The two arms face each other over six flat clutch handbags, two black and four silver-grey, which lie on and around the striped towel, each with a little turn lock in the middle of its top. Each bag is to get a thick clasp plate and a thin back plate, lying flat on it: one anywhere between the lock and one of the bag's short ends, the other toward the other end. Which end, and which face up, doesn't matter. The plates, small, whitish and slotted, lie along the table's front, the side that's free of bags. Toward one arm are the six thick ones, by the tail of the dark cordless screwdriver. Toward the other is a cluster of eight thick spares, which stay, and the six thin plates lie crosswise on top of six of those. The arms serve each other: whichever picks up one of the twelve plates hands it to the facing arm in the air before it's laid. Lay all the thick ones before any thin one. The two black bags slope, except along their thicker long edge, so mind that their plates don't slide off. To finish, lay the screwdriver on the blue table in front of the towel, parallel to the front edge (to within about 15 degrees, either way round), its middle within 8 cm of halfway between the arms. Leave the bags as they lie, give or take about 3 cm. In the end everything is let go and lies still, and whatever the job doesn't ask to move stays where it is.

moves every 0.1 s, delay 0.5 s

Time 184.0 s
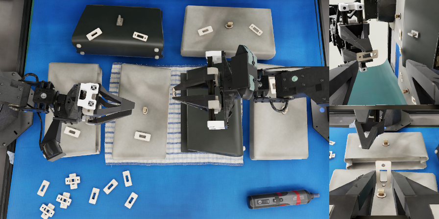C578 R502645289403526499498499600014 L480647279596525489474597497051

R524504486500496477490 L458516459504513528500
R525506486501496476490 L456518458507514529500
R525507485502496475490 L455520456509515529500
R526507486502495473490 L455523457513515528500
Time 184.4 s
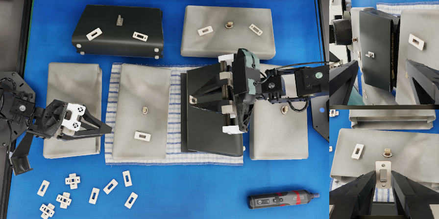C578 R511649286415552497496499600014 L466654267582553476446584499051

R527509486502495472490 L455524457515515528500
R528513487503495471490 L456527458518514525500
R529516485503494469490 L457529458519514523500
R529520485504493468490 L459535461520513520500
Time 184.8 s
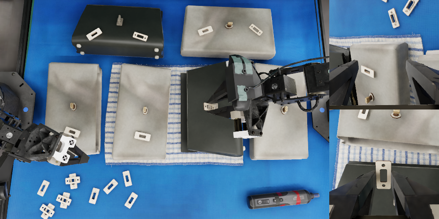C578 R520652283434575496493499600014 L450661253554578469421560513051

R530523485504493467490 L462539464520512517500
R525525487504494474490 L473538474515508511500
R519526489503495481490 L482536483510505507500
R510518493502496489490 L492522492505502504500
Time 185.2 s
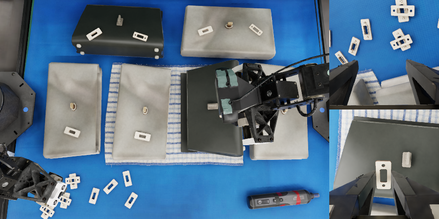C578 R530655280462592496488499599014 L435670238521596479411527535051

R505509496501498494490 L497508497
R502502496 L498500498
R502501497 L499499499
R502501497 L498499499
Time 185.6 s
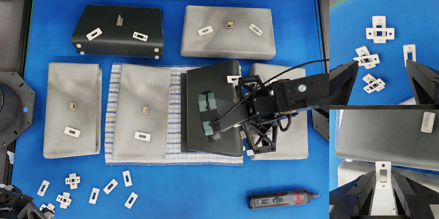C578 R539663276495600499483500599014 L423684227501600499413502550051

R502501496 L499498499
R501501497 L498499499
hold
hold
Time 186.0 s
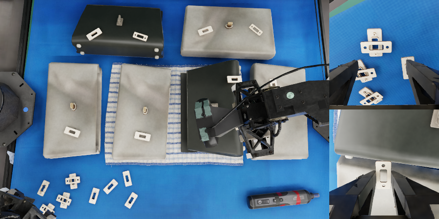C578 R541666276501600501482500598014 L422688226499600502414498550051

hold
R497507498 L500506497
R495515497 L500512494500499499500
R494517497 L501516494
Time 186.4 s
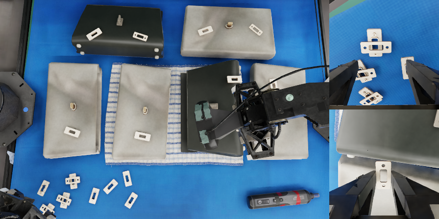C578 R541666275502600501481500598014 L422688226499600502414498550051

R496518499 L501516495
R496514500 L502512496
R496510500 L502509497
R499506500 L502505498
R500503501 L501503499
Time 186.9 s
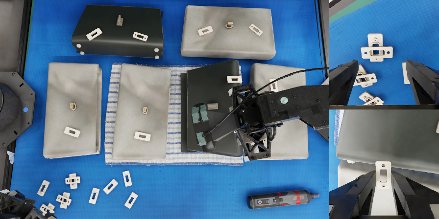C578 R540668275503600501480500598014 L422689225499600502413498550051

hold
hold
hold
hold
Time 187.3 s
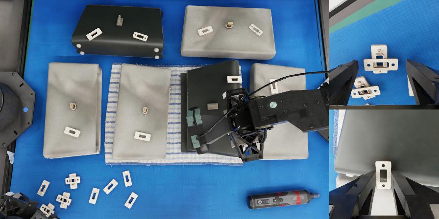C578 R538673274503600501480500598014 L422694223499600502413498550051

R500500501500500500517 L500500500500500500474
R500500501500500500517 L499500500500501500474
R500500501500500500513 L500501501500500500486
L500500501500500500490
L500500501500500500490
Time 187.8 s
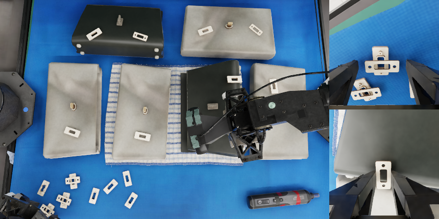C578 R538673274503600501480500598014 L422694223499600502413498550051

L500500501500500500490
hold
R498490502499500503500 L501487502
R495480503499501507500 L501475503
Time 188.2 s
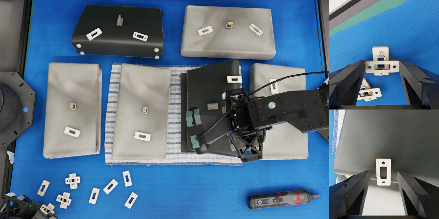C578 R538673274503600501480500598030 L422695223499600502413499550036

R486469507497503518500 L512458510492497495490
R478463510496504527500 L524448518485494491490
R476467513495505531500 L536452532481490486490
R477473513496505531500 L540460540480488483490
R477478513496505531500 L543467543481486479490
R477479511497504530500 L545470544482485477490
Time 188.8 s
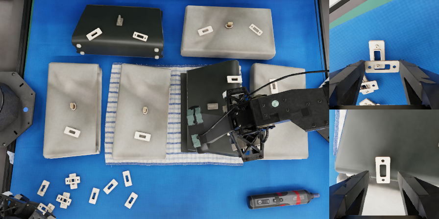C578 R536670274498600500480500598030 L422690224499600501413499550036

R478481511497504529500 L545473545484486474490
R479483512498504528500 L546475546486485473490
R480485511498503527500 L545477545489485472490
R480486511499503526500 L545479545491485471490
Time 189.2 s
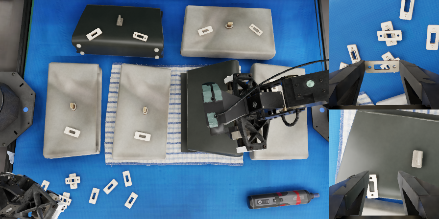C578 R527660278463593495486499599030 L434674234518596480411524538036

R481487511499503525500 L544480543494486471490
R482487510499503525500 L543480543496486472490
R482490510498503523500 L540482541498487473490
R482493510499503522500 L540484540500488474490
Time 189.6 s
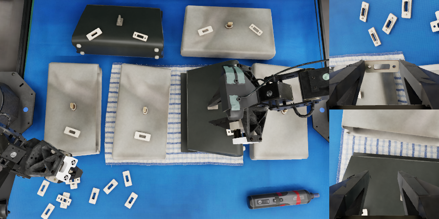C578 R519654281433574494490499600030 L450664249551580469420557516036

R482494510500502521500 L538485539501488475490
R482495510500503521500 L537486538502488476490
R481495510500502521500 L538486538503488477490
R480494509500502521500 L539485538504488476490
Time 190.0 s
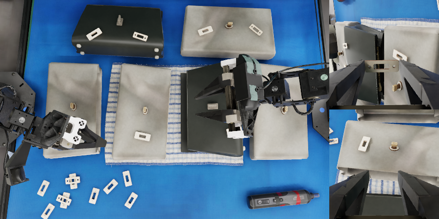C578 R512648284413550495494499600030 L466655264580554474444583500036

R481496509500502518500 L538485532504490479490
R481495507500502515500 L535485526503492483490
R480495505500501509500 L522490515502495490490
R479496504500501505500 L510494508500497495490
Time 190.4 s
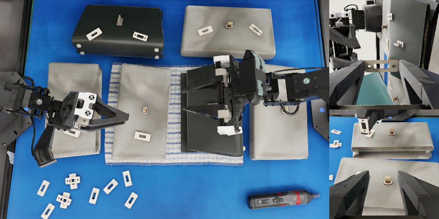C578 R505645286404528497496499600030 L478650275594530485470595497036

R481497502 L504497503
R484497503 L503498503
R489496502 L503497502
R492496502 L503497502
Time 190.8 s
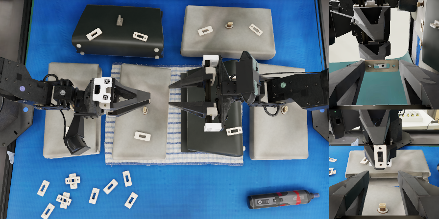C578 R498644289400506499498499600030 L491645286600506497494600501036

R495498502 L502498502
R498497501
R499497501
R499497501
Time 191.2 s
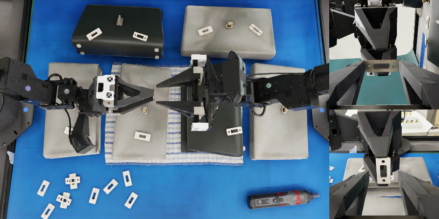C578 R492644289400503499499499600030 L493645287600504498496600501036

R499498502
R499497501
R499498501
R499498501
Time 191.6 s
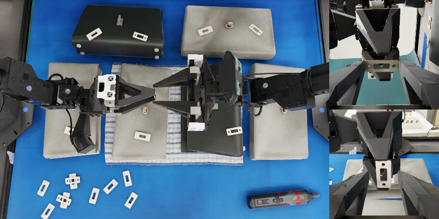C578 R490644289400503499499499600030 L493644288600503499497600501036

R500499502
hold
hold
hold
hold
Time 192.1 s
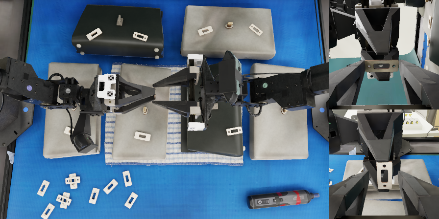C578 R490644289400503499499499600030 L493644288600503499497600501036

hold
R500500500500500500477
R500500500500500500477
R500500499500500500488
R500500500500500500494
R500500500499500500494
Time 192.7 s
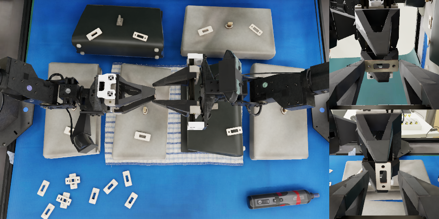C578 R490644289400502499499499600030 L493644288600503499497600501036

R500500499499500500494
L500501499500501500517
L500499500500500499517
L499501500501500500511
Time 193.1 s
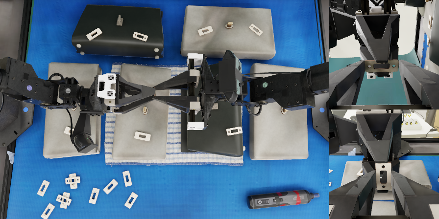C578 R490643289400502499499498600014 L493644288600503499497600501036

hold
L499502499
L499502499
R505502502500500495490 L489503495499502504500
R511505503500500490490 L478505490498503508500
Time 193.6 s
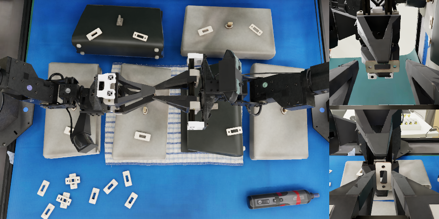C578 R490643290400502500500499600014 L493644288600502499498600500051

R511505506500501484490 L467508480495506515500
R510505510500502479490 L462510471494509520500
R506507510499502475490 L461513467494510524500
R502504511499503475490 L461516467495510525500
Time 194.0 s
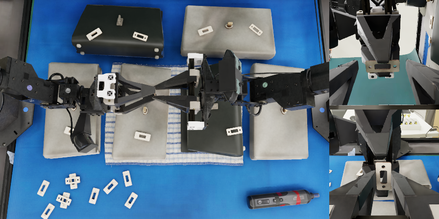C578 R490643290400502500500499600014 L493644288600502499498600501051

R499504511500503475490 L461518466496509527500
R498504510499502475490 L462519466497509528500
R497504511499502474490 L462519462498510529500
R496507511499501473490 L463516461499511529500
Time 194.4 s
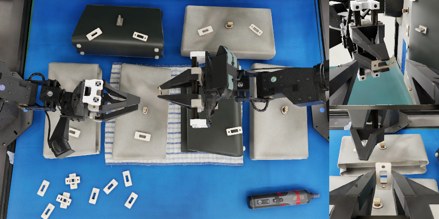C578 R493649291403526501501499600014 L483646281598520492479598496051

R495512511499501472490 L461517459503511531500
R495513511498502472490 L459519458505512532500
R495514510498502471490 L458522456509512532500
R494514510498502471490 L458525456511512533500
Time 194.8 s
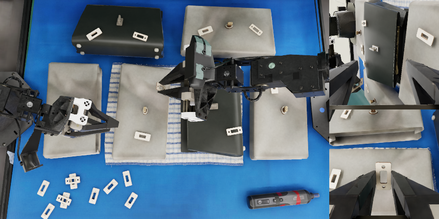C578 R493652295417555504504500600014 L469654270584550480448585496051

R494514510498501471490 L457528455515512532500
R494515510497501471490 L457531456518512530500
R494518509497501471490 L460537459520511526500
R494519508497501471490 L463542462521511523500
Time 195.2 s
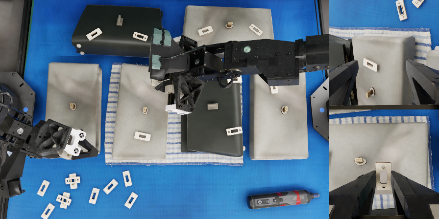C578 R491657298441581504506500600014 L455661256556578473420559506051

R495520504498500477490 L474541473516508515500
R497522500499499483490 L483539483510505509500
R498511499500499491490 L493523492504502504500
R499500501500500497490 L499508496
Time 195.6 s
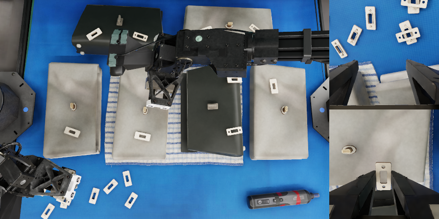C578 R488664301474597502508500600014 L440672241518597484406522525051

R500493500 L500500497
R499492500 L500499497
R500492500 L499499498
R500493499 L499498499
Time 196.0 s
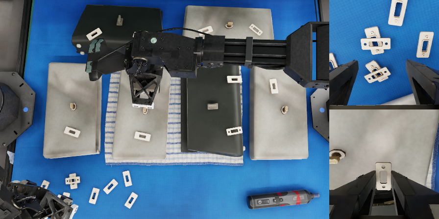C578 R487674302502600500509500600014 L431686232500600501406499535051

R500492500
R500493500
R499494500
R499494500
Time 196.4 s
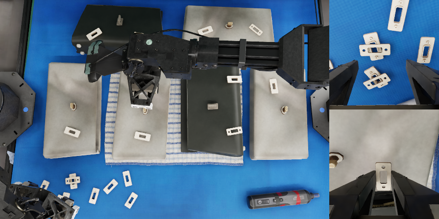C578 R487675302504600500509500600014 L431688232499600501406499535051

R500494500
R500495500
R500496500
hold
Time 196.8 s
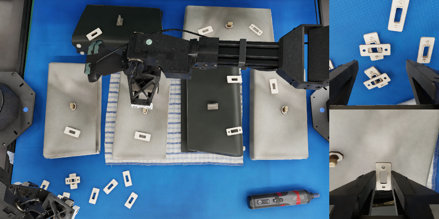C578 R487675302504600500509500600014 L431688232499600501406498535051

hold
hold
hold
hold
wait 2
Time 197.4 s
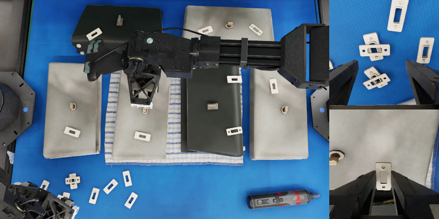C578 R486674302503600500509500600014 L431688232499600501406498535051

R500508501 L503505498500498500500
R499516502 L504513498500496500500
R499520502 L504517497501497500500
R498521502 L503519498
R498521501 L502516498
R498521500500500497490 L502513498
R499518502 L501509500
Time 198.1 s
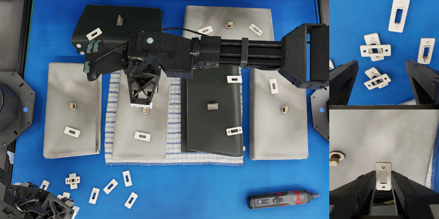C578 R486673302502600500509500600014 L431688231499600501406499535051

R499513502 L500506500
R499511501 L499505501
R499512501 L500504501
R499511501 L500504501
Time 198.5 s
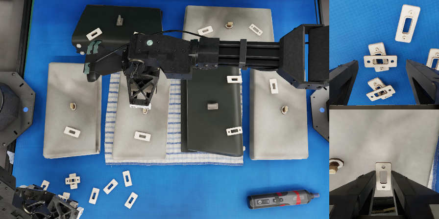C578 R485676303500600500509500600014 L432693230499600501406499533051

R500509501 L499503501
R500505501
R500503501
hold
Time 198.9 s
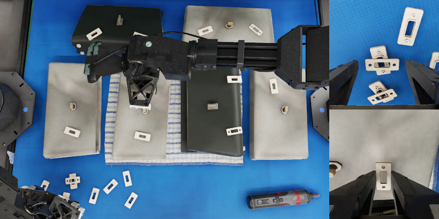C578 R485678303501600500509500600014 L433694230499600501405499533051

hold
hold
hold
hold
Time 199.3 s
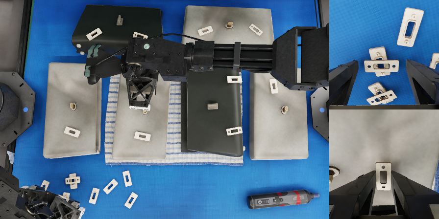C578 R485680303503600500509500600014 L432695230499600502405499532051

R500500499500500500517 L500500500500500500474
R500499500500500500517 L500500500500500500474
R500500501500500500513 L500500500500500500486
L500500500500500500490
L500500500500500500490
L500500500500500500490
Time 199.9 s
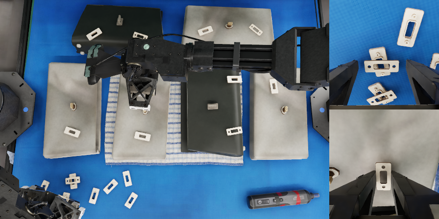C578 R485680303503600500509500600015 L432695230499600502405499532046

hold
R502490500500500503500 L501487501
R503479498500499507500 L501474501499500500490
R506464497502499517500 L511455509491498493490
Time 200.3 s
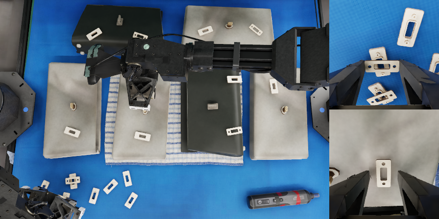C578 R485680303503600500509500600030 L432695230499600502405499532036

R508454497503499525500 L520443516484496487490
R508452495503499530500 L530444529481493480490
R510459494503499531500 L532451536479492477490
R511464492503498531500 L534458538480491472490
R511466490503498531500 L536461539481490470490
R511470489503498531500 L535464539484490468490
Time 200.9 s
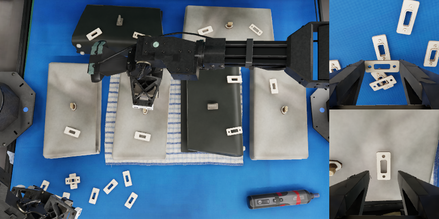C578 R485677303495600501509500600030 L433688230501600499405501533036

R511471489503497531500 L536465540486489467490
R510472489503497531500 L535468539489489467490
R511474489503498530500 L535469538492489467490
R511475490503498530500 L533471537495489468490
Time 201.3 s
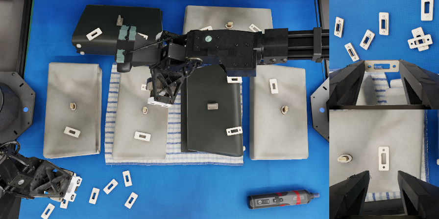C578 R488662302455589505509499600030 L446667241534590474410539518036

R511478489503498529500 L532471535496490469490
R511479490502498528500 L530474534498490470490
R510478489502497528500 L529477532500489472490
R510480489502497527500 L527477531500489473490
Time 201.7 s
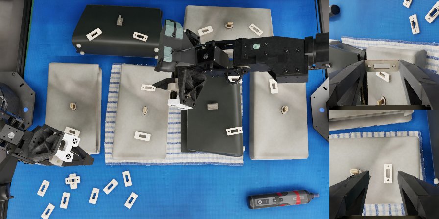C578 R491651300425566506507499600030 L459654254569564467432574500036

R510481488502497527500 L526479531500489474490
R511481487502497528500 L527480532502489474490
R510483488502497527500 L526480531503489475490
R508489488501498525500 L528477532504489474490
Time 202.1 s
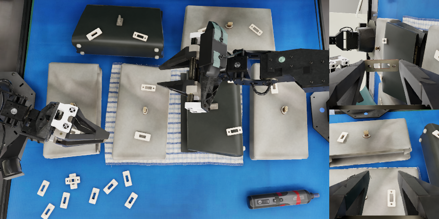C578 R493642298407535506506499600030 L471643266591531474466594491036

R507489486501497525500 L531471533504488472490
R504491484501497522500 L530473529504489475490
R500493484501497518500 L527476524503491479490
R492498489501498509500 L516485514502495488490
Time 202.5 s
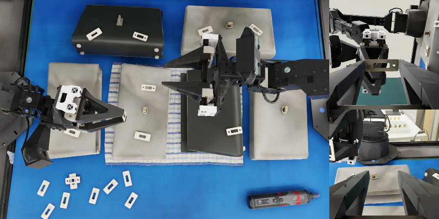C578 R496632295400499504504499600030 L480634275599500485499600491036

R486497493501498503500 L507492509501497494490
R485499497 L502497504
R486501497 L501498504
R489503498 L501497503
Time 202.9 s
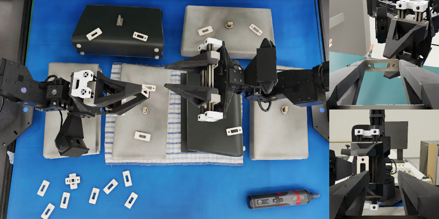C578 R497625292405468501501500600030 L491626285596471496529596498036

R492505498 L500497504
R495507499 L501498503
R497507499 L500499502
R498506499
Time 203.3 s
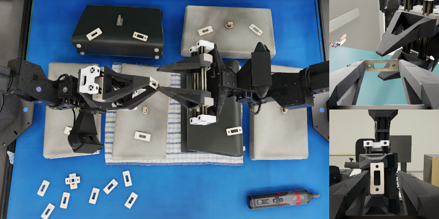C578 R493621290407462499500499600030 L493623287593464498536593500036

R498507499
R499506499
R499504498
hold
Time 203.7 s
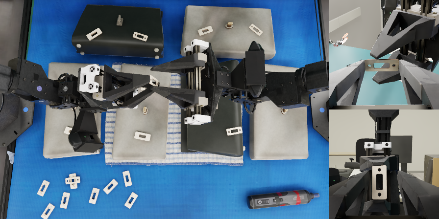C578 R491621290407462499500499600030 L493623288593463498537593501036

hold
R500499498
hold
hold
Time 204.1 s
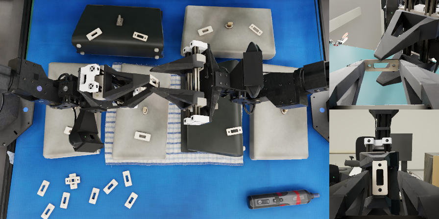C578 R491622290407463499500499600030 L493623288593463499537593501036

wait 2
R501500499500500500477
R501500500500500501477
R501500500500501500488
R500501501500501500493
R500501502500501500493
R500499502500500500493
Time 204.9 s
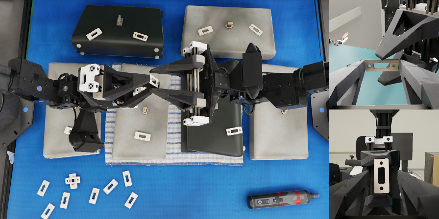C578 R491623289407464499499499600025 L493623288593463499537593501036

L500500500500500500517
L500500500500500500517
L501501499500501500511
hold
